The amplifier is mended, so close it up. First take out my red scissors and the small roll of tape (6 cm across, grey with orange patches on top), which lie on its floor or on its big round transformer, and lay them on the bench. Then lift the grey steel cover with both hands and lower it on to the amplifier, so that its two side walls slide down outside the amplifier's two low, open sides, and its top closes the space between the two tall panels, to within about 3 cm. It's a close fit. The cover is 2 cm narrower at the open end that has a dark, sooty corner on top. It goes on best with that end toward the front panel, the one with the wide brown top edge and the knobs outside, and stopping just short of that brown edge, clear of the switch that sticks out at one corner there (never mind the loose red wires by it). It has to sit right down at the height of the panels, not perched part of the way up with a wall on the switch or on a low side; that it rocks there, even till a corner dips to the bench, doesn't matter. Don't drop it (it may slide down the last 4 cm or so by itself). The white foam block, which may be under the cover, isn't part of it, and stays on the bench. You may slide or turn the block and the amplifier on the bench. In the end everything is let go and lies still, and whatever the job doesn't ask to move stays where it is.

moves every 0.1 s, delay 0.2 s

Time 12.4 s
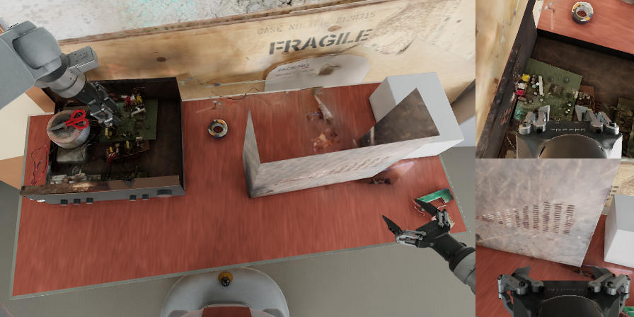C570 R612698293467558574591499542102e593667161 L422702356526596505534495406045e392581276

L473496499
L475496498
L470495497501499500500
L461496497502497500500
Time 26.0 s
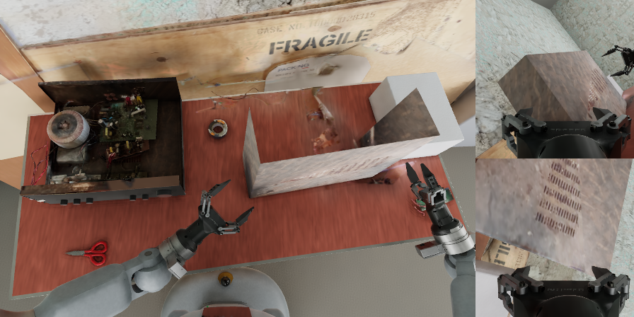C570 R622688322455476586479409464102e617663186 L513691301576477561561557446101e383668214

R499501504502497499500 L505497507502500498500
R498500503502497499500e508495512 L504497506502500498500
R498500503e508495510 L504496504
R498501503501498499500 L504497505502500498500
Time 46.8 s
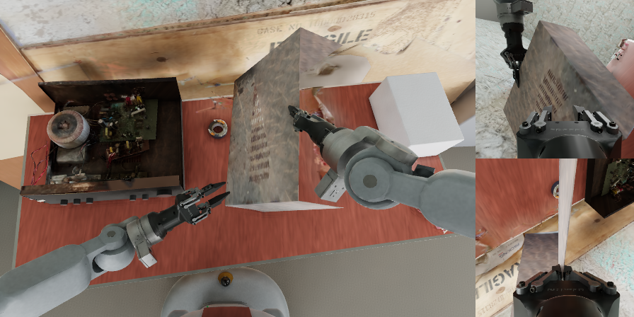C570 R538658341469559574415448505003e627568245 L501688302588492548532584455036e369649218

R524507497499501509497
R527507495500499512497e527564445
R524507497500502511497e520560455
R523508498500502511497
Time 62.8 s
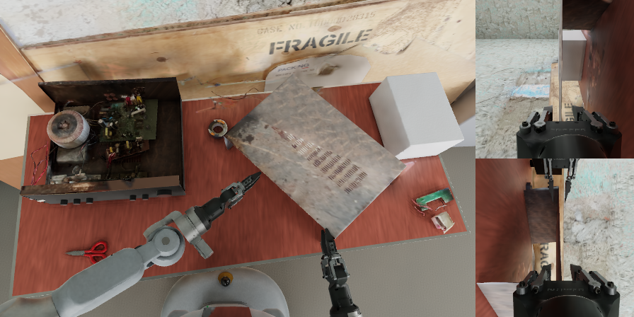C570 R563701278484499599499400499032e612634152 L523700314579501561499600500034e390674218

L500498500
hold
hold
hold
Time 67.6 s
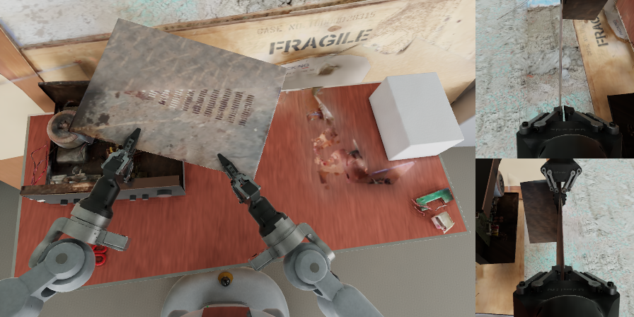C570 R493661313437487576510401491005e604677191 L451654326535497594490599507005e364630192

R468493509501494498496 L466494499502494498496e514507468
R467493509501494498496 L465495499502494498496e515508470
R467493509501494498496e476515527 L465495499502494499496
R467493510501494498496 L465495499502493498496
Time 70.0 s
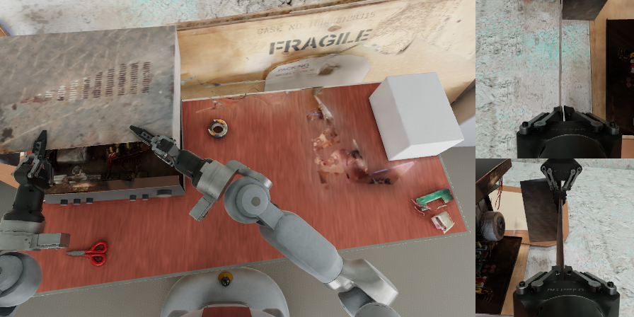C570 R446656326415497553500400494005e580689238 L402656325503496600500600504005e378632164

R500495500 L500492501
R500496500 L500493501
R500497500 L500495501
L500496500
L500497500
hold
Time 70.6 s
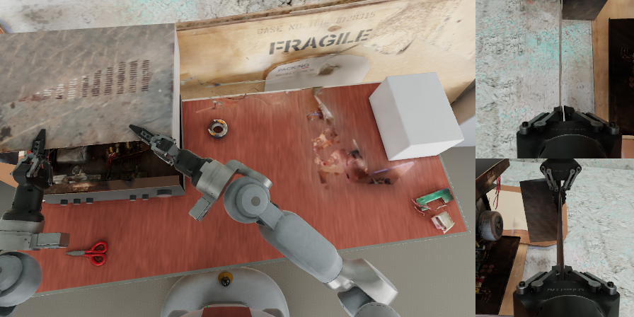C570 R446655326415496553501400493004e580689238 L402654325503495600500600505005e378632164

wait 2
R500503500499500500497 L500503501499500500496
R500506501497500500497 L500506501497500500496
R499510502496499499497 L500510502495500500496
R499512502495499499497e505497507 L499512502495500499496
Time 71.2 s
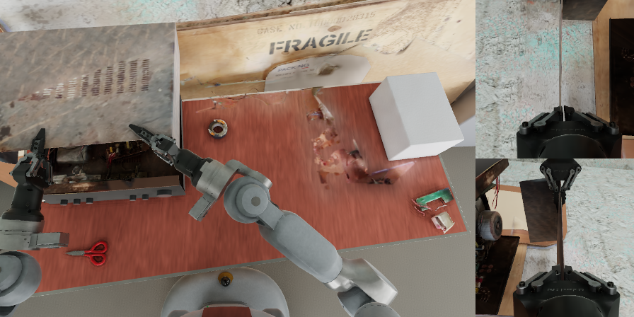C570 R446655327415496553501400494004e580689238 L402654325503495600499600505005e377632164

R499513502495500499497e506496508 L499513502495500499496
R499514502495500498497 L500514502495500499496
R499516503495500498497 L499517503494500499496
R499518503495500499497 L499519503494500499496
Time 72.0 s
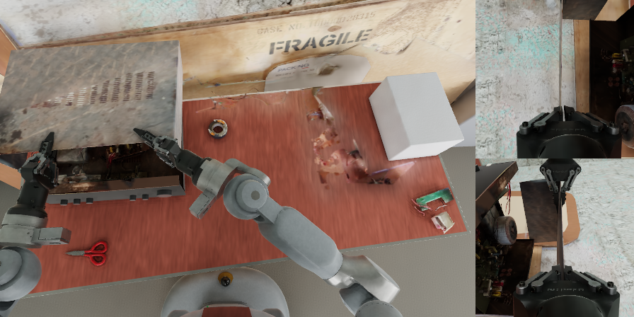C570 R446665328415504552500400507004e581688240 L401664327503508600501600492005e375630168

R499524503495500499497 L500525502495500499496
R499525502496500499497 L499526501496500500496
R500518501 L500518500
R500515501 L500515500
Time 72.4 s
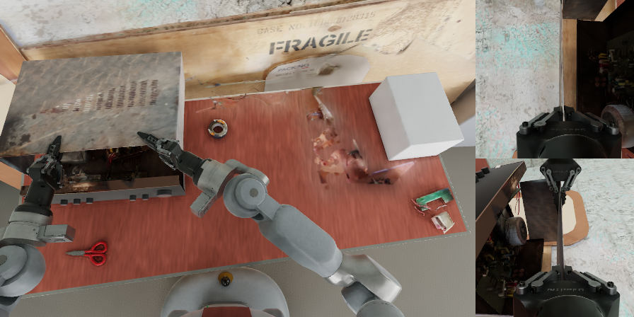C570 R446673329415508552499401513004e582688240 L401673329503514599502599486005e373631171

R500515501498500500497e505498503 L500515501498500500496
R500517500e505497504 L500517500
R500514500 L500514499
R500511500 L500512500
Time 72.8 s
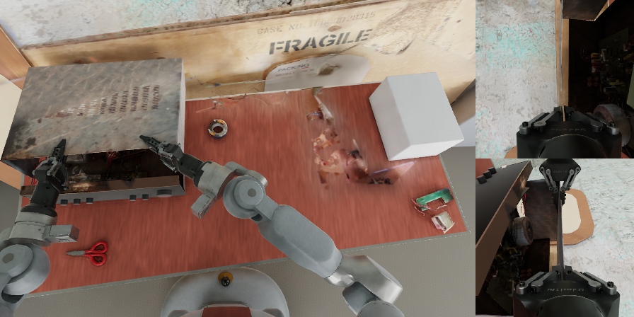C570 R446678330415509552499401516004e582688239 L401678329503516599502599484005e372631173

R500510500 L501511500
R500510500 L501510499
R500509500 L500509499
R500509500 L501509500
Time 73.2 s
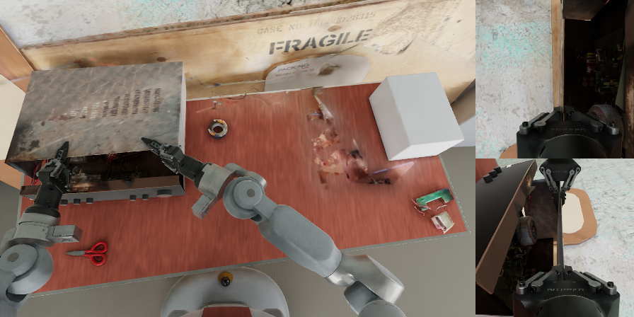C570 R445682330415509552499401516004e583687239 L401681329503517599502599483005e371632174

R500509500499500499497 L501509500498501500496
R500507500e503498504 L501507499
R500505500e503497504 L501506499
R501503500 L501504500
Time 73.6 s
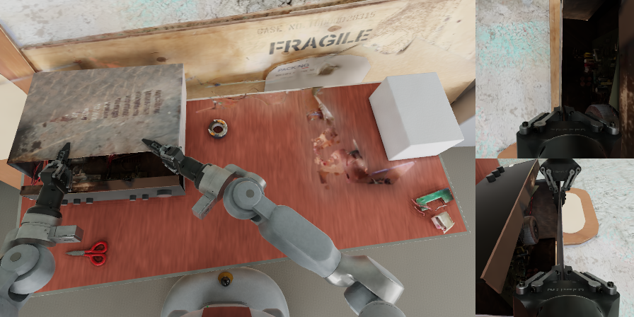C570 R445684330415509552499401516004e583687239 L401683329503517598502599483005e371633175

R501503500 L501503500
R501503500 L501503499
R501503500 L501503499
R500503500 L501503500
R500503500 L501503500
R500502500 L500503499
L500502499
L500502499
L500502499
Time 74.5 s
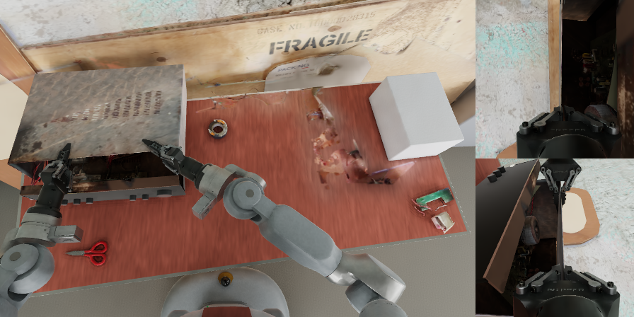C570 R445684330415510552499401517004e584687240 L401684329503518598501598482005e371633175

L500502499
hold
hold
hold
R500501500500500500514
R500501500500500500510
R500501500500500500507
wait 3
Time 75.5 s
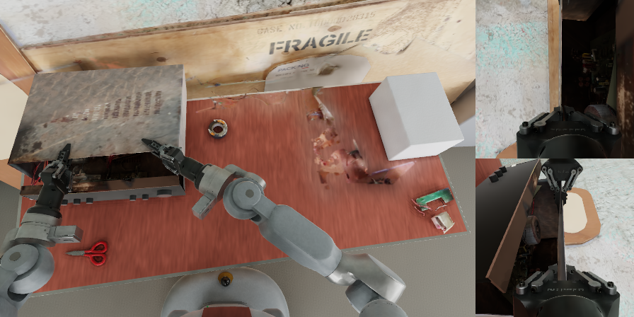C570 R445685330415510552498401517013e584687240 L401684329503518598501598482005e371633175

R504499498
R507498496
R515497491
R522495487
R528495483 L500501500499500500496
R530493481 L501501500497500499496
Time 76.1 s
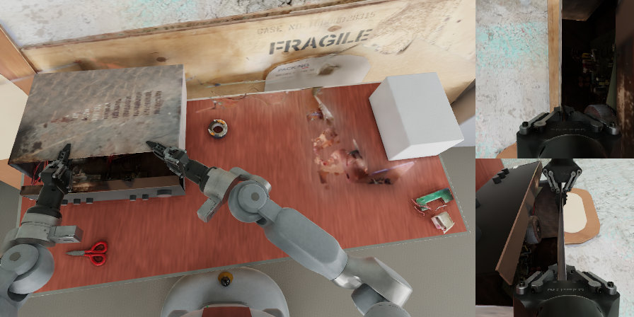C570 R450684327415510552498401517013e588686237 L401684329503518598501598482005e371632175

R531492481 L501502499495500499496
R531491481 L501503498494500500496
R519493488 L501505498495500500496
R515489490500500500507 L501508496495500500509
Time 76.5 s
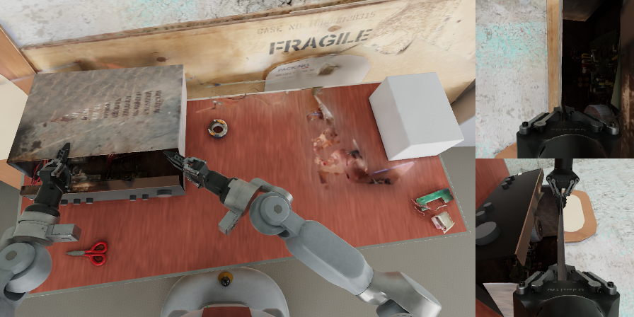C570 R462683320415510552498401517013e599682230 L401683329504521598502598479005e371631175

R518485488500500500507 L501510495493500500500
R514489492 L501508496495500500500
R508490494 L500504497496500501507
R508488494e506497492 L500506495494500501500
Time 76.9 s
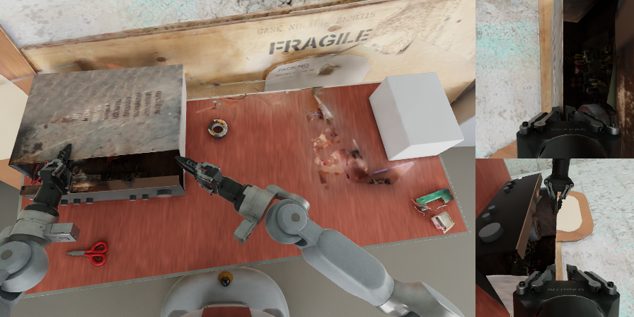C570 R469679316415511552498401517019e607678225 L401685328504527596502596473010e370629175

R506490496e504498493 L500508495493500500509
R502495498 L500508495494500500500
L500509494494500501509
L500509494493500501500
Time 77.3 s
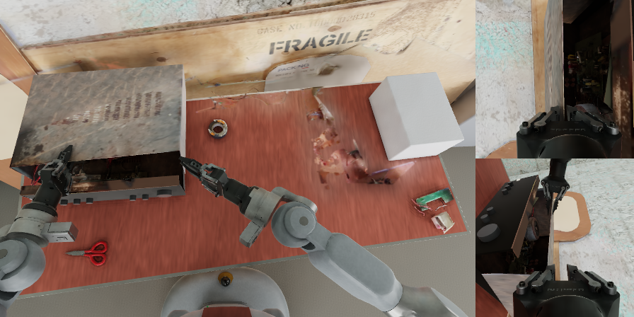C570 R472675314415511552498401516020e609677223 L402686327504534594501594466014e370627175

L500509494492500501514
L499509494492501501496
L500503497496501500494
L500497500498500501500
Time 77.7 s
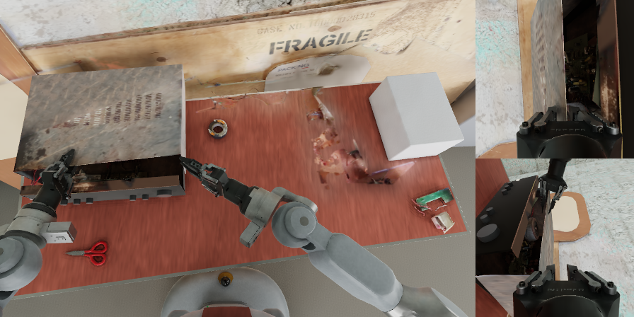C570 R472675314415510552498401517020e609677223 L402691324504544590500590456023e369625175

L501500497497500501500
L501501497497500500500
L501503496497500500500
L501503494497500500508
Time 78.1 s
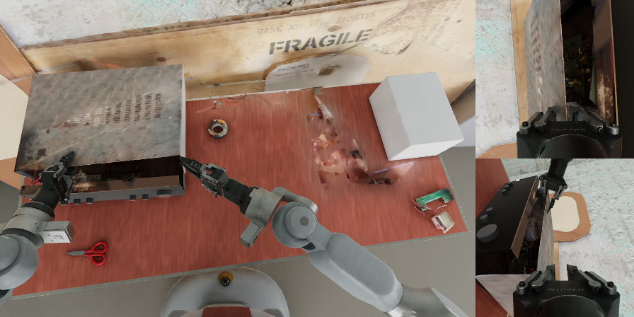C570 R472675314415510552498401517020e609677223 L402691323504547588499588453022e369624175

L501503495
L500501496
L500500498
L499499499
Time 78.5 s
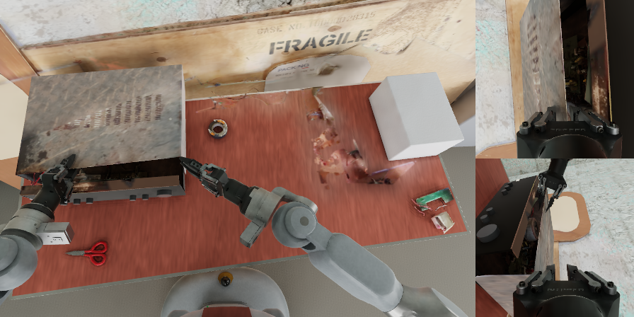C570 R472675314415510552498401517020e609677223 L402692321504550586499586450023e369624174

L500497501
L500497501
L500497502
L500497502
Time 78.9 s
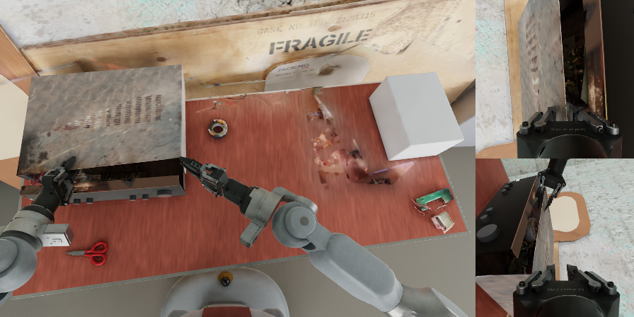C570 R472675314415510552498401517020e609677223 L402693320504551586499586449022e369624174

L500497501
L500497501
L500498501
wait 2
L500498500504500500500
L500497500508500500500
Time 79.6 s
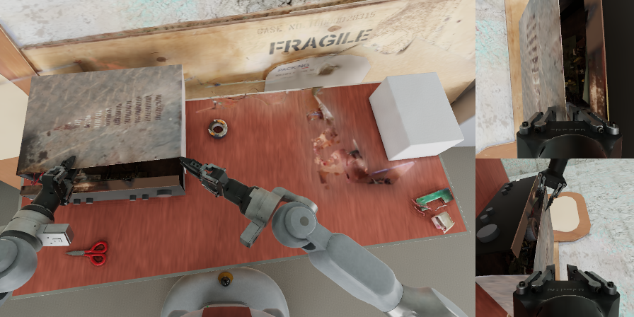C570 R472675314415510552498401517020e609677223 L402692320504550586499586450022e369624173

L500501498509500499504
L499503498509500499500
L499502498509500500490
L499502498509500500495
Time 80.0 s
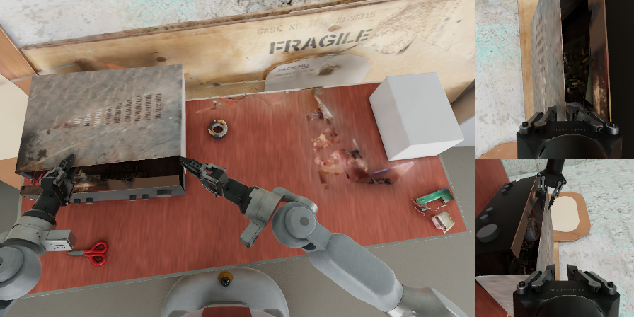C570 R472675314415510552498401517020e609677223 L402690321505539592499592461020e371625171

L499503498504499499483
L499505498500499499485
L499503499499500500490
L499504498499500500490
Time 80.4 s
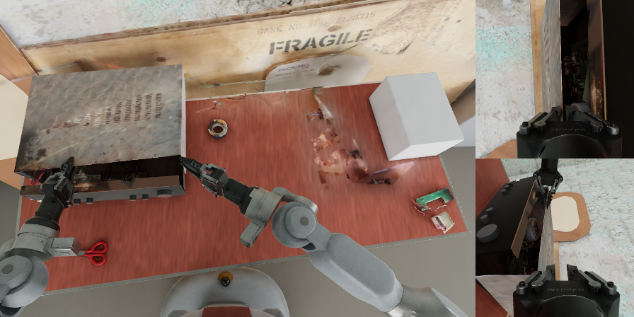C570 R472675314415510552498401517020e609677223 L402689321504529595500596471011e373628169

L499504498499500500490
L499505497
L499505496
L500504494
L501504493499501500490
L501503492
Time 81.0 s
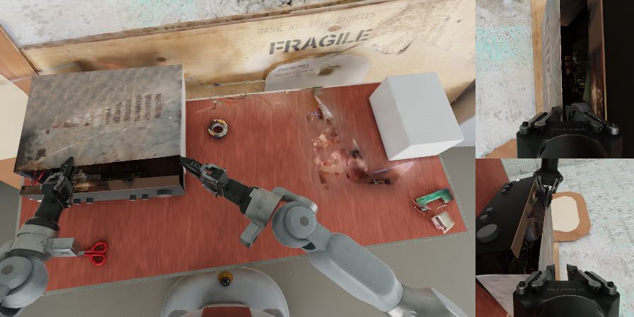C570 R472675314415510552498401517020e609677223 L402689320505529596500596471011e373627169

L501503492
L502502492499501499490
L502502492499502499490
L502502493
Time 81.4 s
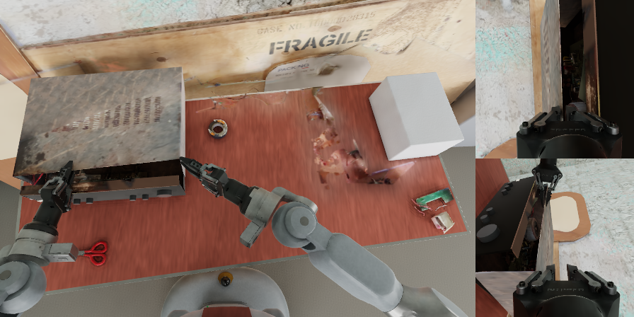C570 R472675314415510552498401517020e609677223 L402689318505530595499596470011e374626167

L502502495
L502501497
L502501498
L502501499
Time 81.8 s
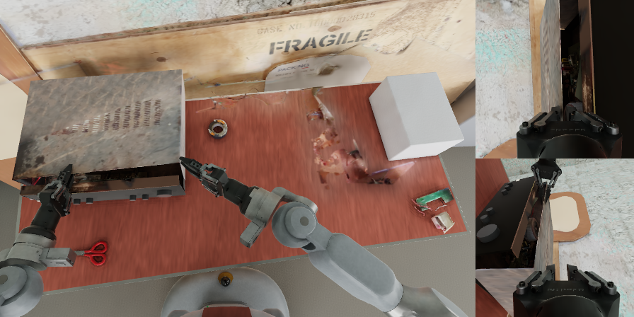C570 R472675314415510552498401517020e609677223 L402689316507530595499595470011e375625165

L502501499
L502501499
L502501499
L502501499
hold
L501502498
L501502498
L501502497
L500502497
L500501498500500500514
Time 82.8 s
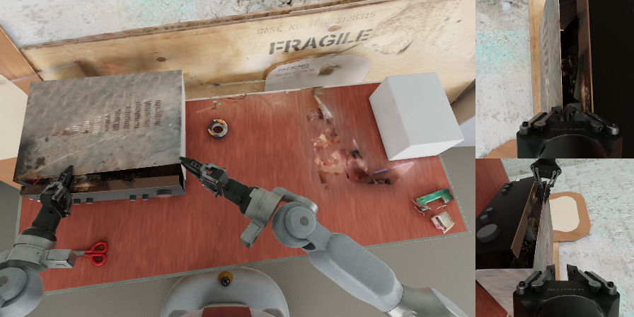C570 R472675314415511552498401517020e609677223 L403690315507530595499595470012e375625164

L500500499
L499499496
L498496494501500501492
L497497491501499500490
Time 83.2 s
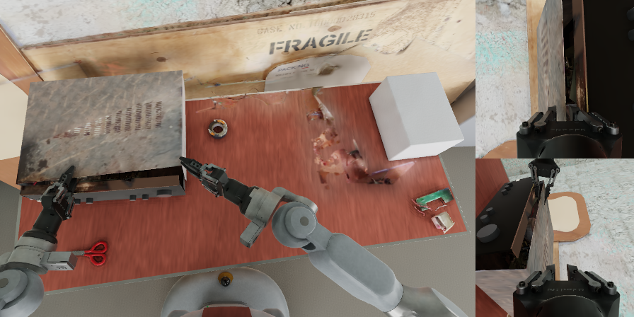C570 R472675314415511552498401517020e609677223 L403691314508531595499595469023e376624163

L497497491501499500492
L497497491
L497496491
L496495487
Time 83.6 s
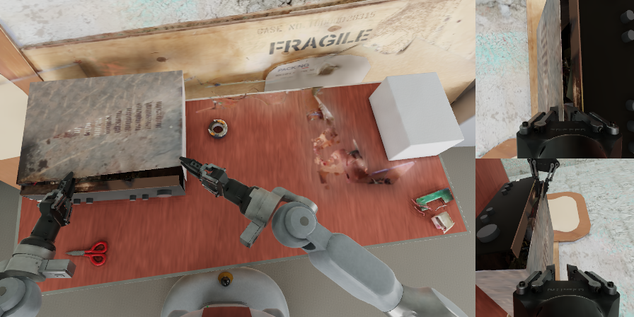C570 R472675314415511552498401517020e609677223 L403691310508531595499595469016e378622160

L496493484
L496488476
L496482470
L496478472500499500505
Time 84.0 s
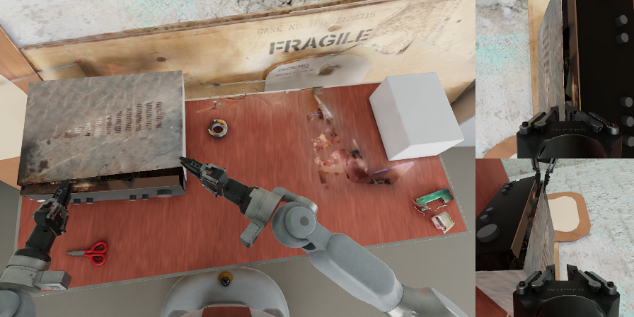C570 R472675314415511552498401517020e609677223 L402688303508530595499595470015e382617154

L496476477500499500505e539486468
L497478484e539498471
L496481490
L498489496
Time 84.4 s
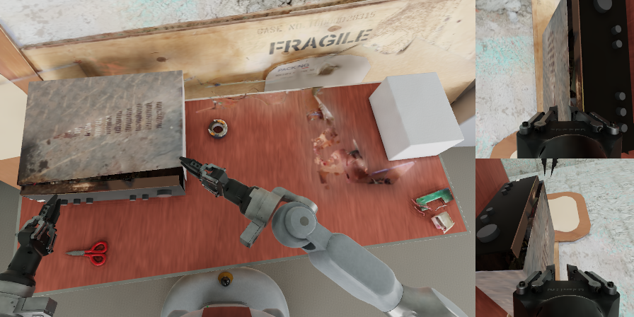C570 R472675314415511552498401517020e609677223 L402680292508531595499595469018e394609142

L497497499e507505496
L497500500e505507497
L496499501
L497500500
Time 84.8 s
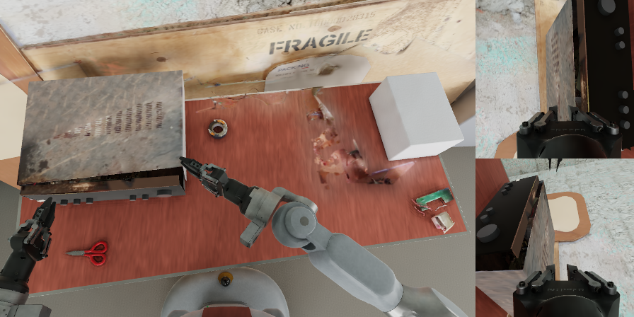C570 R472675314415511552498401517020e609677223 L402676291508531595499595469019e400608138

L497500500
L497500500
L498501500
L498501500
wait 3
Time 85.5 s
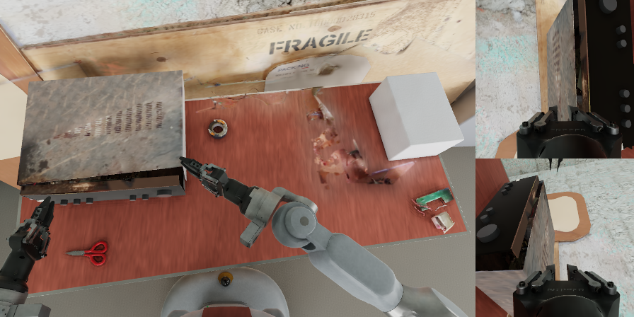C570 R472675314415511552498401517020e609677223 L401676291507530595499595470019e401609137

hold
hold
hold
hold
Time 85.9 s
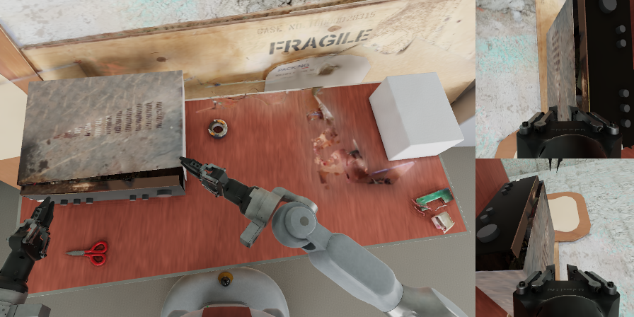C570 R472675314415511552498401517020e609677223 L401676291507530595499595470019e401609137

hold
hold
hold
hold
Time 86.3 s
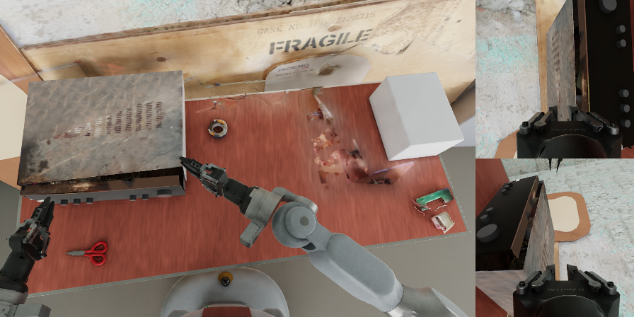C570 R472675314415511552498401517020e609677223 L401676291507530595499595470019e401609137

hold
hold
hold
hold
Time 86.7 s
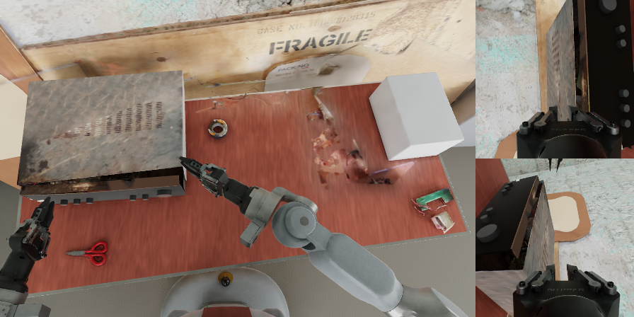C570 R472675314415511552498401517020e609677223 L401676291507530595499595470019e401609137

done
